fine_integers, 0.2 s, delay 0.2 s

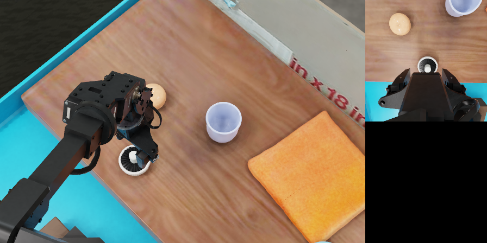R 188 79 71, 0 0 -100, -2 -100 0, 56. Camera 9 -188 840, 30 28 -91, 69 -73 0
18797,7863,7084,-31366,376,-35,5600

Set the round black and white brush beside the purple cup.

18585,7748,6852,-31428,371,163,5600
